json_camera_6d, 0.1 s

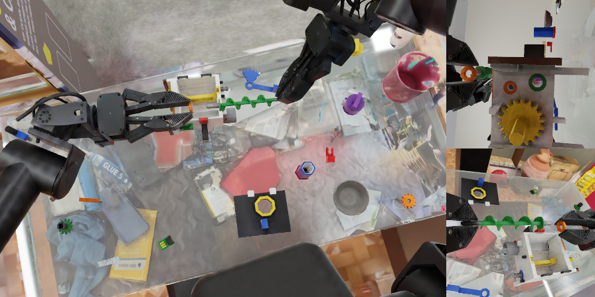R 118 -101 840, -47 63 61, -13 -74 66, 7. L -73 -75 845, 99 -12 2, -12 -97 22, 21. Camera 961, 0 -20 -98
{"right": {"position": [0.118, -0.101, 0.840], "rotation": [-0.873, -0.235, -0.427, -0.126, -0.738, 0.663], "gripper": 0.007}, "left": {"position": [-0.073, -0.075, 0.845], "rotation": [0.007, 0.219, 0.976, -0.119, -0.969, 0.219], "gripper": 0.021}}

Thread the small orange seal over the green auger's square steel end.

{"right": {"position": [0.111, -0.103, 0.842], "rotation": [-0.888, -0.233, -0.397, -0.102, -0.742, 0.663], "gripper": 0.000}, "left": {"position": [-0.069, -0.080, 0.845], "rotation": [0.029, 0.197, 0.980, -0.101, -0.975, 0.199], "gripper": 0.000}}
